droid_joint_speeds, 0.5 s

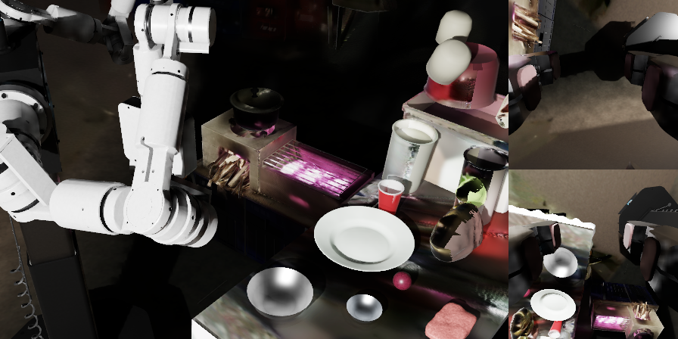R joints -157 -43 28 94 -65 132 -158, 278 -460 769, -1 -1 -100, -60 80 0, 101. L joints -150 -73 113 -107 -70 148 -23, 446 434 665, -5 -4 -100, -66 -75 6, 102. Torso joints 314. Base. Camera 130 -1440 1579, 28 78 -56, 94 -33 0

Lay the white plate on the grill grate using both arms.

[0.00, 0.00, 0.00, 0.00, 0.00, 0.00, 0.00, 0.00, 0.00, 0.00, 0.00, 0.00, 0.00, 0.01, 0.00, 0.00, 0.000, 0.006, -0.007, -0.036]
